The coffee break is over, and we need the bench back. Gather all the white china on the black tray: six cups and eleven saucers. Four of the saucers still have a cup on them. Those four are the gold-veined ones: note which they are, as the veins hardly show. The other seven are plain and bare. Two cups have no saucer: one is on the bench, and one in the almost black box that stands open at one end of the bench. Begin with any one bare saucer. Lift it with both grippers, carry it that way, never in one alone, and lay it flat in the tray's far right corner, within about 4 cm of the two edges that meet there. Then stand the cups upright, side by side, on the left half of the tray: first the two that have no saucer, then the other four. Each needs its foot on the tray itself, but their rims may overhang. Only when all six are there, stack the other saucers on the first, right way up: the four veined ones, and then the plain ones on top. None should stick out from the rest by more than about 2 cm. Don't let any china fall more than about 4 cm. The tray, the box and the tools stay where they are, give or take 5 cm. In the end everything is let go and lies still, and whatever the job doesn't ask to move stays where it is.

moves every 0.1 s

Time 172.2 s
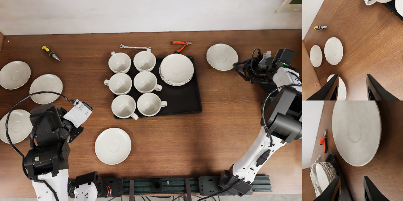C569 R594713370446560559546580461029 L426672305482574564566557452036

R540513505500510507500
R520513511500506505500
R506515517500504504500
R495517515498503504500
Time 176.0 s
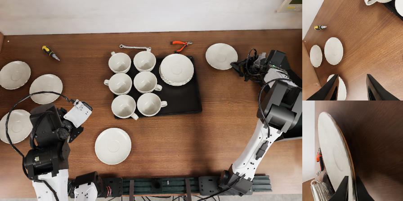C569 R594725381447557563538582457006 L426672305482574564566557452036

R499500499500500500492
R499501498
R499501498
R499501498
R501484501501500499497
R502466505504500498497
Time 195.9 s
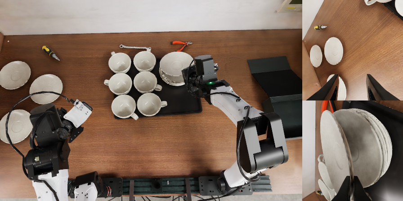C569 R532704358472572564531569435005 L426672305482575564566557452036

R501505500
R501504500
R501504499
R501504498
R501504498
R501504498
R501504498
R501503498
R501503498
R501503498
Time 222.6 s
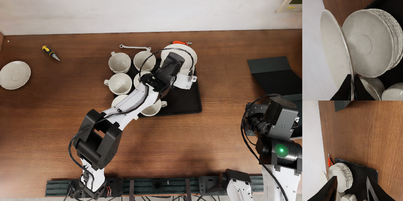C569 R580672307515573567500568426036 L521691360528568567475573437005

L501494501
L500494501
L500495501
L501495501
L501495501
L500495501
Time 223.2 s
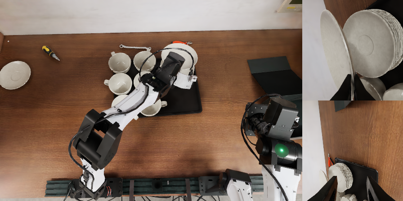C569 R580672307515573567500568426036 L521691360529568568475574437005

L500496500
L500497500
L500497500
L500497500
L500497500
L500497500
L500497500
L500497500
L500497500
L500498500
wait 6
L500505499499500501496
L500511499498500501496
L500523500496500503496
L501535500494500504496
L501539500493500504496
L501544500493500505496
L500539500493500504496
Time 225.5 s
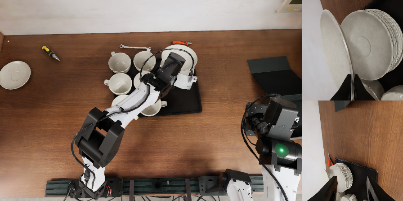C569 R580672307515573567500568426036 L522694360528569566474572436005

L500532500495500504496
L500526499495500503496
L500526499496500503496
L500525500496500503496
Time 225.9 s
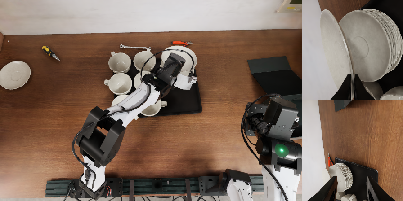C569 R580672307515573567500568426036 L522695360528570566474571435005

L500526499496500503496
L499523499496500503496
L499514499497500502496
L500506499
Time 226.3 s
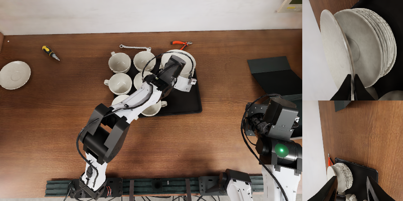C569 R580672307515573567500568426036 L522701360526573564472569433005

L500501499
hold
hold
L500501500500500500540
L500501500500500500540
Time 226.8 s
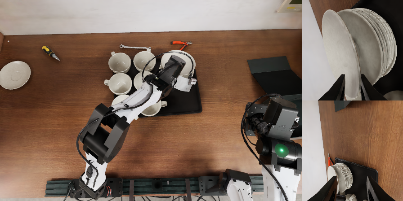C569 R580672307515573567500568426036 L522701360526573564472569433032

L499501499500500500533
L499501499500500500511
L499502499499500500505
L499502499
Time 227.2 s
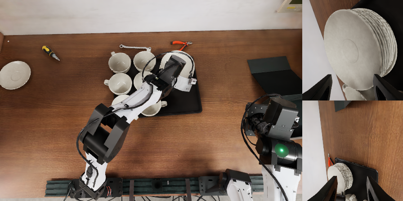C569 R580672307515573567500568426036 L522701360526573564472569433054

L500502499
L500502499
L496495491
L491490483
L484482476
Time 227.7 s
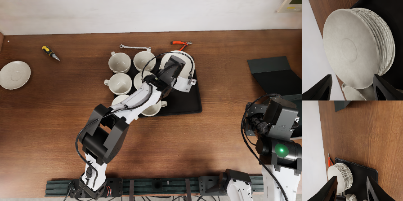C569 R580672307515573567500568426036 L520700359526573563472568433054

L480474471
L467478480501497499500
L455489488501495499500
L433504493501489500500
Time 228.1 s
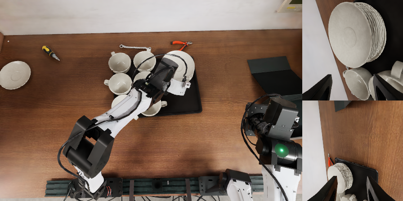C569 R580672307515573567500568426036 L512693353526571565475570433054

L413511497501483501500
L404511496501478501494
L403508496502475501494
L402508496503473501491
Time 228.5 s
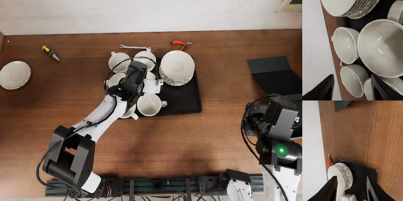C569 R580672307515573567500568426036 L483696355512569571491572431047

L401510496503471502494
L400513494502470502492
L400513493502470502494
L400523491499470503491
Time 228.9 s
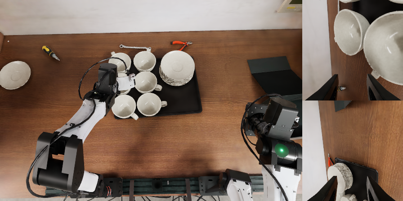C569 R580672307515573567500568426036 L451698357489567574512575434036

L402532490497470503494
L403524497500470503494
L402518502502470503500
L401516499502470503500
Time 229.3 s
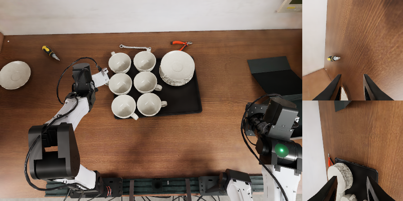C569 R580672307515573567500568426036 L424703358468564570529576442028

L402513499503470503500
L403516496502470503500
L403520493501470503500
L404520491500471504500
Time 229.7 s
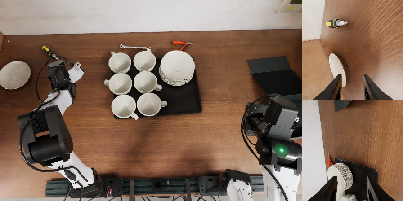C569 R580672307515573567500568426036 L392708360447561559543579456028

L405519491501471504500
L412516491501476504500
L420514491500481503500
L437516495499488502500
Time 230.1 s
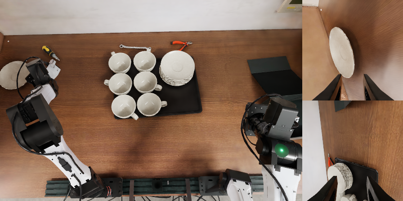C569 R580672307515573567500568426036 L360713361432558544550581471028

L450519500499492502500
L469524500497496500500
L480526498495498499500
L488518496496499500500
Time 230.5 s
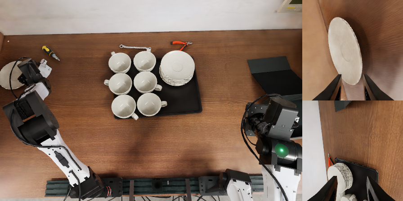C569 R580672307515573567500568426036 L350718363429558541551582474028

L492511494497499500500
L494508494497499500500
L494507494497499500500
L494508494497499500500
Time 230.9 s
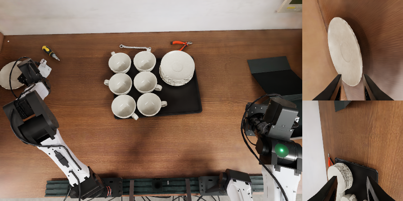C569 R580672307515573567500568426036 L350718363429558541551582473028

L495509493497499500500
L496509493497499500500
L498506495
L499504497
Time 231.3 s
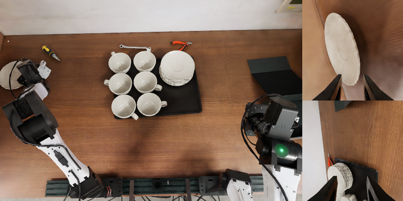C569 R580672307515573567500568426036 L348720362429558539551581472028

L500502498
L500502499
L500502499
hold
hold
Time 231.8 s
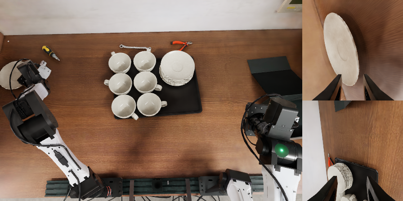C569 R580672307515573567500568426036 L348720362429559539551581472028

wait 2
L498505500
L495510501
L489513504
L482510509
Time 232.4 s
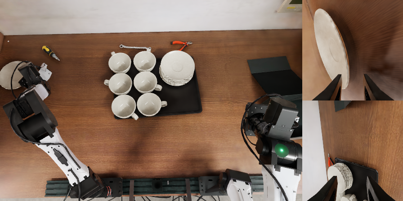C569 R580672307515573567500568426036 L347725361429560537552580470028

L481500511
L484494511
L492495508
L498495507
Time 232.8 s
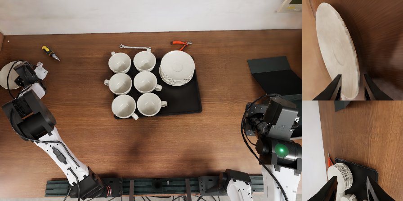C569 R580672307515573567500568426036 L342725363428559537551581472028

L500496506
L501497506
L500496506
L501497505
L501497504
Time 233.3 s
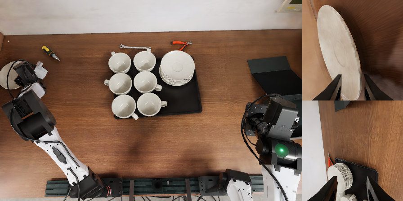C569 R580672307515573567500568426036 L341725363428559538551581471028

L501498503
L501498503
L500498502
hold
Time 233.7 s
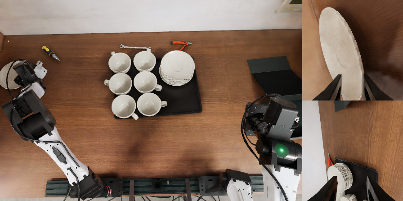C569 R580672307515573567500568426036 L341724364429558539551581472028

hold
hold
L501500500500500500472
L501500500500500500472
L501500501500500500492
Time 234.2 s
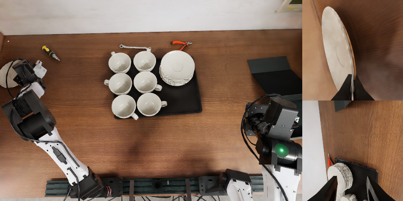C569 R580672307515573567500568426036 L341723364428558539551582472004

L502503499
L502503499
L502503499
L500483502502500501497
L498463505504500502497
L502448506504501502497
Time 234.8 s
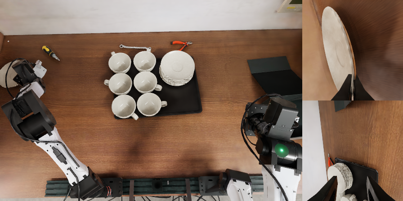C569 R580672307515573567500568426036 L341723364429559538552580471004

L506434507505501503497
L519442504505502503497
L531451501505503503497
L554452502506507503497
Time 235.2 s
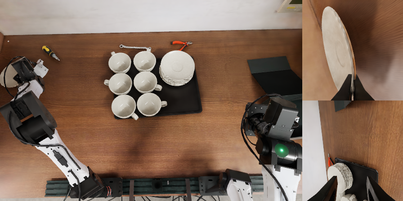C569 R580672307515573567500568426036 L349718361433564538554577465004

L568452504507511503497
L578448506508517504497
L583443507509521503497
L586444505507524503497
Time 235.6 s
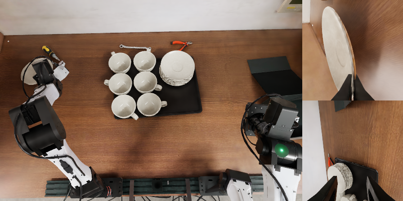C569 R580672307515573567500568426036 L377712361443566549547575454004

L588449504506526502497
L588453503506527502497
L589458501505528501497
L590460501504528501497
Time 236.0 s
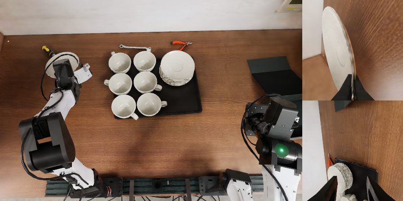C569 R580672307515573567500568426036 L403704360458566562534575444004

L590461501505528500497
L591452506508528500497
L591444510510528500497
L592445509510528500497
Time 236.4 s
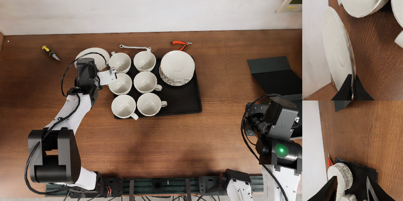C569 R580672307515573567500568426036 L438697360484568572513573433004

L592445510511527499497
L593456510508527499497
L593467507505527499497
L594470506505527499497
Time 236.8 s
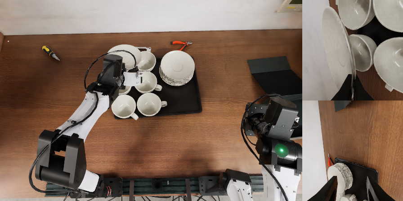C569 R580672307515573567500568426036 L469692360507569572492573432004

L594475504504527498497
L594474502504526498497
L593471502504525498497
L586468504506520497497
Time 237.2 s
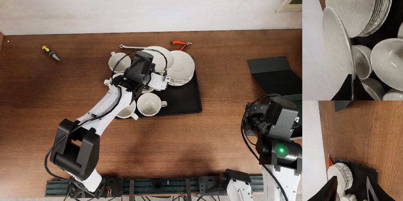C569 R580672307515573567500568426036 L500691358527571565472570434004

L577468505506515496497
L558476505506508496497
L543483506506504496497
L522490507505500497497
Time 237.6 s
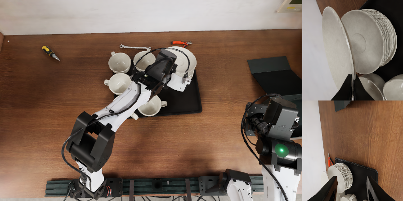C569 R580672307515573567500568426036 L519691357535571561464570438004

L507492511505497497497
L502485512506496496497
L501481511506497496497
L501480509506497496497
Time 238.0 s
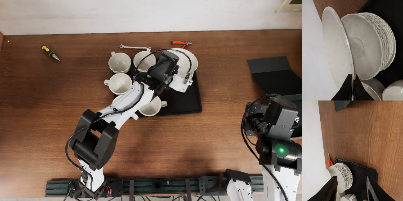C569 R580672307515573567500568426036 L520693357535571560464570438004

L502480508506497496497
L503480508506497496497
L502481508506497497497
L501483506505498497497
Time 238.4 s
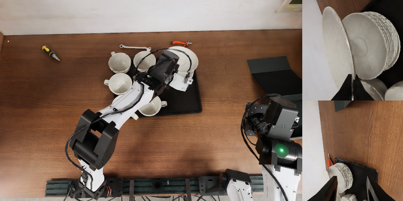C569 R580672307515573567500568426036 L520692358535570562466571439004

L500485505504498498497
L501487503503499498497
L501488502
L501489501
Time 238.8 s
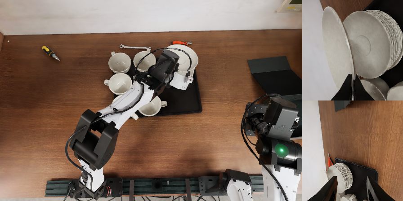C569 R580672307515573567500568426036 L520690360535568564468573440004

L501490501
L500491500
L500492500
L500492500
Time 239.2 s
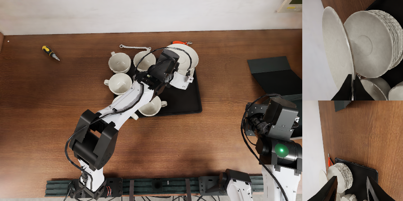C569 R580672307515573567500568426036 L520689360535568565468573440004

L500494500
L500497500
hold
hold
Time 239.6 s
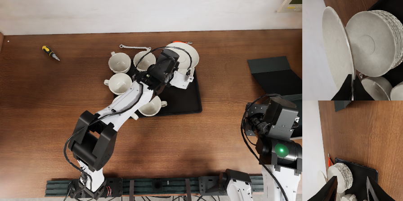C569 R580672307515573567500568426036 L520688360536567565469574441004

hold
L500507501499500501497
L499513502498500502497
L500525503497499503497
L500537504495499505497
L500543504494499506497
L499548502492499507497
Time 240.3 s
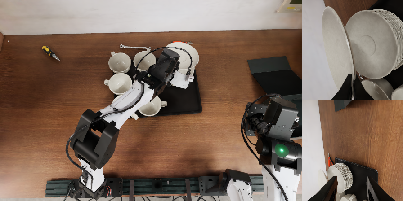C569 R580672307515573567500568426036 L521691361535567565468574440004

L498541501494499506497
L498530501495499504497
L498525500496500503497
L499525500496500503497
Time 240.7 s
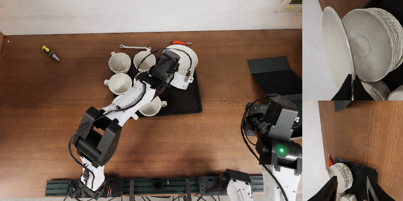C569 R580672307515573567500568426036 L520693361534569565468573440004

L499525499496500503497
L499526499495500504497
L499523498496500503497
L499516499497500502497
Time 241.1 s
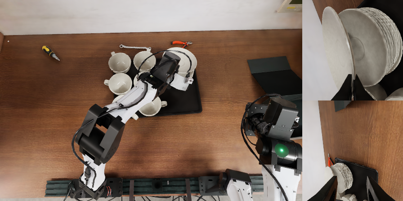C569 R580672307515573567500568426036 L521698361532571563466570437004

L498507499
L499503499
L499503498
L499503498
L499503499
L499503499
L499503498
L500502498
L499502499
L499502499
L499502499
L500502499499500501540
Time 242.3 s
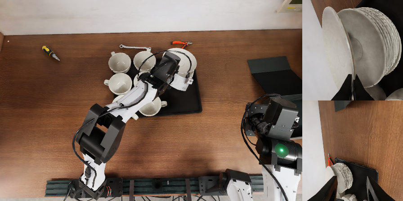C569 R580672307515573567500568426036 L520699361532571562466570437012

L500502499499500501540
L499502499500500501533
L499502500500500501511
L499502500500500501505
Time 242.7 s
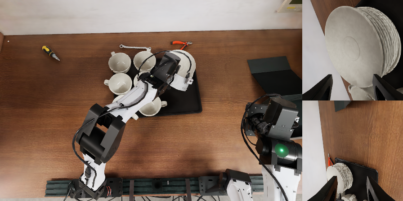C569 R580672307515573567500568426036 L520699361532571562466570437052

hold
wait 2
L495496492
L491490484499500500500
L485481476
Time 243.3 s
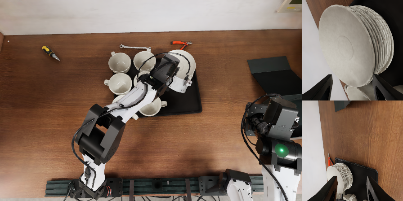C569 R580672307515573567500568426036 L518701359530574561464568435052

L483466472
L473462472502496498500
L463468471502493497500
L447475465500487497500
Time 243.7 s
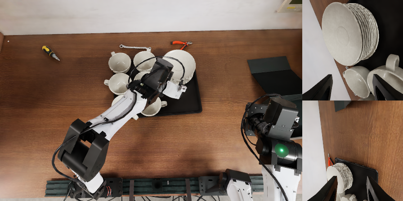C569 R580672307515573567500568426036 L512693350530573562465568436052

L433477461499481497500
L422473460499476497491
L421470461501473496491
L422473461501472495489
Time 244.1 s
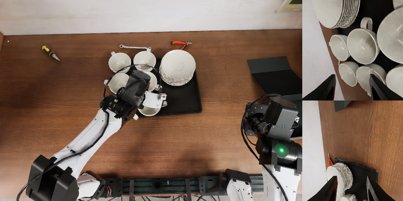C569 R580672307515573567500568426036 L486685335515575565481566428042

L422477462501472495493
L422480462501472495495
L423481462501472495500
L423483461501473495500
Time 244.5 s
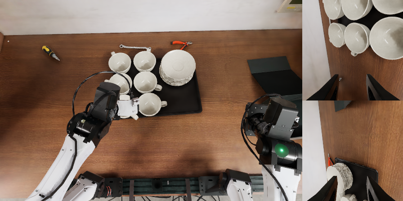C569 R580672307515573567500568426036 L460677322498575566504566425036

L424485461501474496500
L430488462501478496500
L438492463501483497500
L455497470500491497500
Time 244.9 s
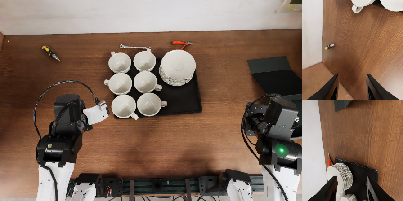C569 R580672307515573567500568426036 L433671310479573565527568432036

L470500476499499498500
L486503485498504497500
L495505489499506498500
L503504494499506497500
